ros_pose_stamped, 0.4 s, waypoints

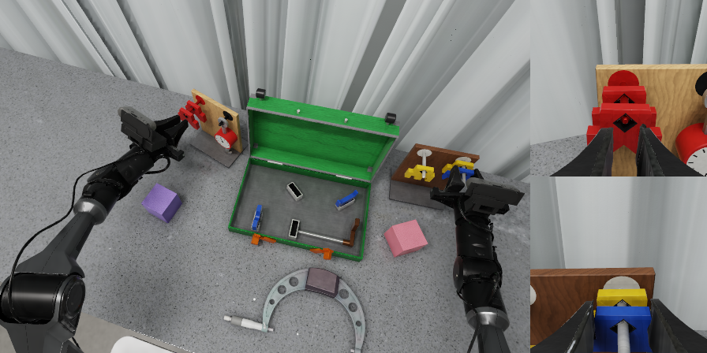R 602 -301 160, 98 6 -17, 6 -100 0, 35. L 552 343 151, 93 -31 -17, -32 -95 1, 19. Camera 156 12 807, 43 13 -89, 29 -96 0
right_pose: {position: {x: 0.6023, y: -0.3013, z: 0.1601}, orientation: {x: -0.764, y: -0.022, z: -0.644, w: 0.018}}
right_gripper: {position: 0.0354}
left_pose: {position: {x: 0.5517, y: 0.3432, z: 0.1510}, orientation: {x: 0.756, y: -0.121, z: 0.635, w: 0.106}}
left_gripper: {position: 0.0188}

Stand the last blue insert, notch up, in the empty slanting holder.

right_pose: {position: {x: 0.5265, y: -0.3047, z: 0.1634}, orientation: {x: -0.764, y: -0.022, z: -0.644, w: 0.018}}
right_gripper: {position: 0.0204}
left_pose: {position: {x: 0.5709, y: 0.3369, z: 0.1510}, orientation: {x: 0.753, y: -0.117, z: 0.639, w: 0.103}}
left_gripper: {position: 0.0184}
